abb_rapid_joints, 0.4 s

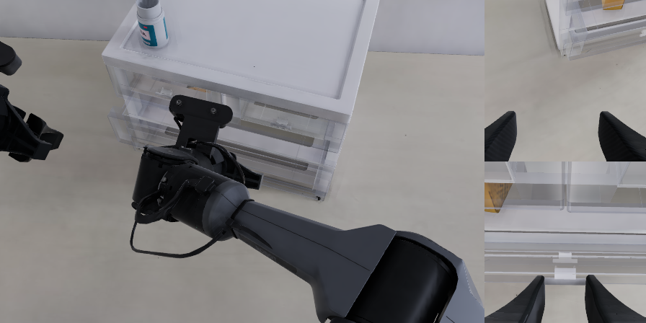R joints 50 130 -106 -42 62 89, 380 53 110, 61 -15 -78, -24 -97 0, 29. L joints 5 83 -63 -25 51 51, 355 279 213, 47 -25 -85, -49 -87 -1, 59. Camera 8 -7 706, 53 3 -85, 5 -100 0
T_ROB_R: MoveAbsJ [49.9,129.6,-105.7,-41.7,62.5,88.8], vmax, fine, tool0;
T_ROB_R: g_MoveTo 28.6;
T_ROB_L: MoveAbsJ [5.3,83.1,-63.0,-24.9,50.7,50.5], vmax, fine, tool0;
T_ROB_L: g_MoveTo 59.4;

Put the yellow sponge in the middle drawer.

T_ROB_R: MoveAbsJ [46.2,132.7,-111.1,-41.1,62.0,84.6], vmax, fine, tool0;
T_ROB_R: g_MoveTo 18.0;
T_ROB_L: MoveAbsJ [5.1,82.2,-62.7,-24.8,51.3,50.1], vmax, fine, tool0;
T_ROB_L: g_MoveTo 60.1;
